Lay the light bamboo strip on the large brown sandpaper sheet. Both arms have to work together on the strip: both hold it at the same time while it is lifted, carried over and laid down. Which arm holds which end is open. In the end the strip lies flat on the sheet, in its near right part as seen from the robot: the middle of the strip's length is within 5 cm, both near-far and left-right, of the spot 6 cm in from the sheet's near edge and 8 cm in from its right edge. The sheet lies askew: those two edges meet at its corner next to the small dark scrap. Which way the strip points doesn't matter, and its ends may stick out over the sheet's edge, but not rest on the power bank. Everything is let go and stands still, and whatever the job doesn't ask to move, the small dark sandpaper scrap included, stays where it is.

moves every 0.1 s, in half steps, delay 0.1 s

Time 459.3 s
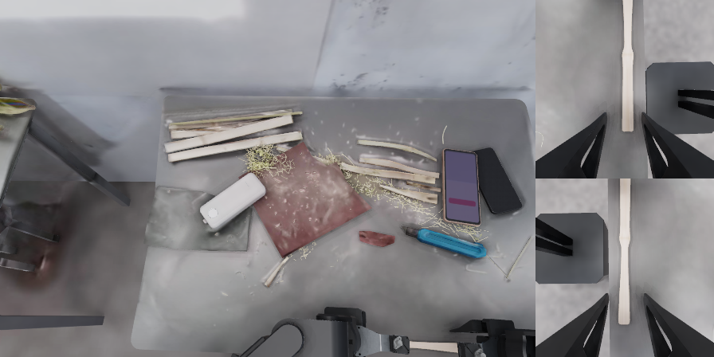C568 R585686238456590503506500600050e641632176 L539686242542591497494500400049e450648210

R510500503 L506498502
R506500502 L503498503
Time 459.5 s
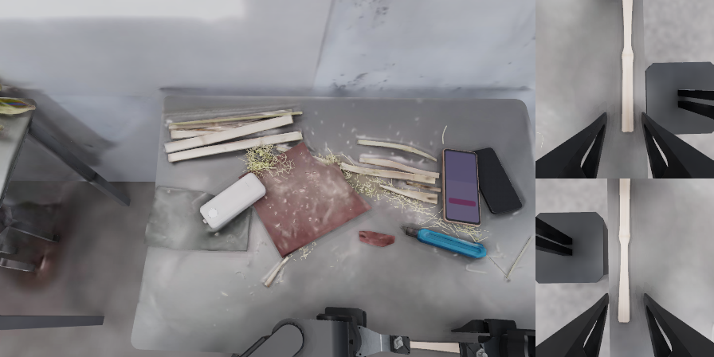C568 R585686239456590503506500600050e642632175 L539686242542591497494500400049e450648210

R504500501
hold
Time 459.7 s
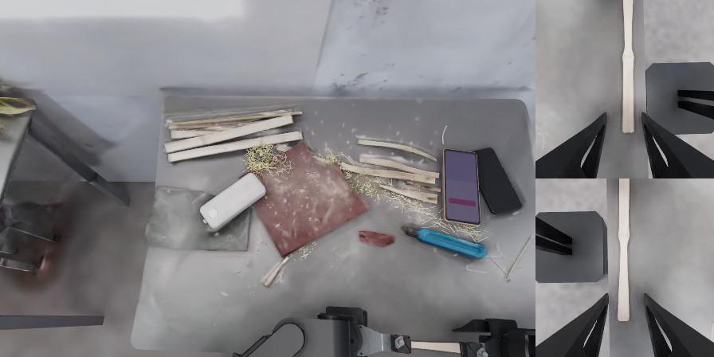C568 R586686239457590503506500600050e642632176 L540686242542591497494500400049e450648210

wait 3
R501504496500500500496 L501504496500500500496
R502508492 L501508490
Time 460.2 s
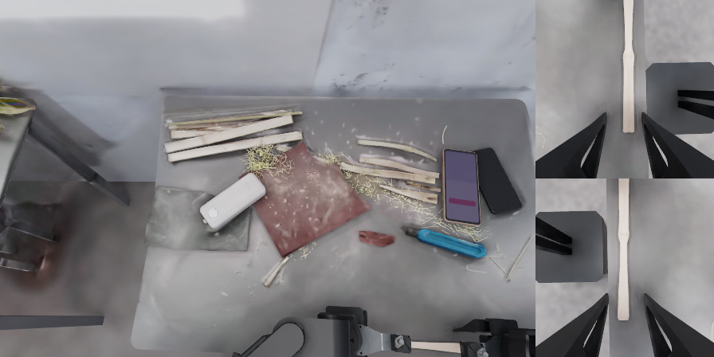C568 R586686239457590503506500600050e642632176 L539686242542591497494500400049e450648210

R501510490 L502510488
R499512489497502501494 L502512488500502500495e491494503
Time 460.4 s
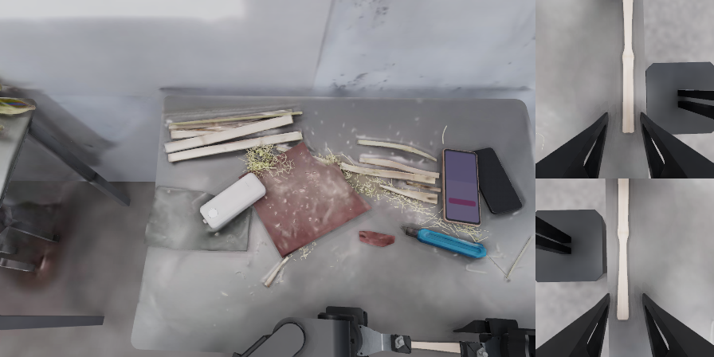C568 R586686239458590503506499600046e642632176 L540686242542591497493500400046e450648210

R500518487497502501494e504498493 L500516485501502498495e491494503
R498518487e504498493 L492516491
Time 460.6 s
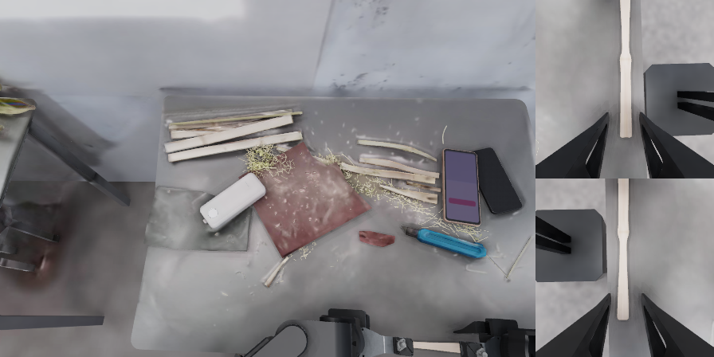C568 R586686239457590504507499600042e642631175 L541688240543590496492499400042e450647210

R503520484 L488510505
R497518491 L489514503
